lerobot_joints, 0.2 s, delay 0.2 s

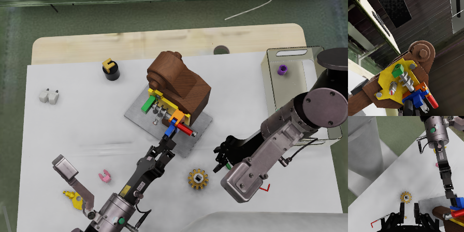R joints 102 50 -120 -121 33 5 47, 236 -33 275, -24 49 -84, 72 67 18, 17. L joints 39 22 15 -107 -64 -1 -30, 304 76 207, 80 -60 1, -31 -41 86, 23. Camera 112 64 964, 32 -1 -95, -3 -100 0
{"right_j1.pos": 101.8, "right_j2.pos": 50.1, "right_j3.pos": -120.3, "right_j4.pos": -121.2, "right_j5.pos": 32.9, "right_j6.pos": 5.2, "right_j7.pos": 46.9, "right_grip.pos": 24, "left_j1.pos": 38.6, "left_j2.pos": 22.0, "left_j3.pos": 14.7, "left_j4.pos": -107.1, "left_j5.pos": -64.0, "left_j6.pos": -0.7, "left_j7.pos": -30.0, "left_grip.pos": 33}

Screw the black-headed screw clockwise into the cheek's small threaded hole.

{"right_j1.pos": 101.8, "right_j2.pos": 50.1, "right_j3.pos": -120.3, "right_j4.pos": -121.2, "right_j5.pos": 32.9, "right_j6.pos": 5.2, "right_j7.pos": 46.9, "right_grip.pos": 24, "left_j1.pos": 37.5, "left_j2.pos": 21.9, "left_j3.pos": 15.0, "left_j4.pos": -107.1, "left_j5.pos": -63.7, "left_j6.pos": -0.2, "left_j7.pos": -28.9, "left_grip.pos": 0}
